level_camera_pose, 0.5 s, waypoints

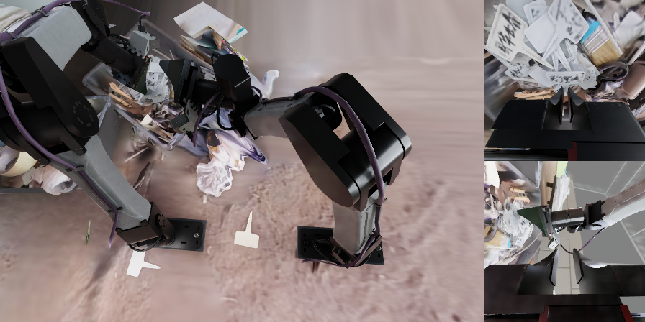R -200 388 349, -97 -2 23, -2 -98 -18, 32. L -341 520 403, 16 96 24, 82 1 -57, 9. Camera 573, -5 95 29, 100 5 0
R450597337403498523498402482032 L415630351516596524582501443009

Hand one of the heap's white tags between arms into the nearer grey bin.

R450597337403498523498402482031 L426597338501598518585509447000
